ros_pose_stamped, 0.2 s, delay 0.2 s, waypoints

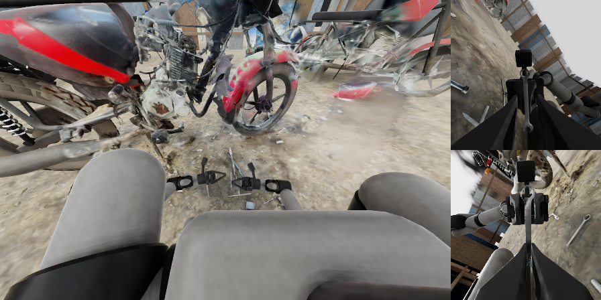R 402 21 158, 5 100 5, 56 1 -83, 6. L 433 70 182, 14 -99 11, -58 1 82, 25. Base. Camera 63 60 747, 70 0 -72, 0 -100 0
right_pose: {position: {x: 0.4022, y: 0.0210, z: 0.1578}, orientation: {x: -0.664, y: -0.184, z: -0.229, w: 0.688}}
right_gripper: {position: 0.0063}
left_pose: {position: {x: 0.4331, y: 0.0704, z: 0.1815}, orientation: {x: 0.650, y: -0.157, z: 0.271, w: 0.693}}
left_gripper: {position: 0.0251}
base: {forward: 0.0000, left: 0.0000, turn_left: 0.000}

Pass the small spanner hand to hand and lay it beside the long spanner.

right_pose: {position: {x: 0.4026, y: 0.0213, z: 0.1577}, orientation: {x: -0.661, y: -0.180, z: -0.226, w: 0.693}}
right_gripper: {position: 0.0000}
left_pose: {position: {x: 0.4371, y: 0.0644, z: 0.1815}, orientation: {x: 0.651, y: -0.160, z: 0.270, w: 0.692}}
left_gripper: {position: 0.0263}
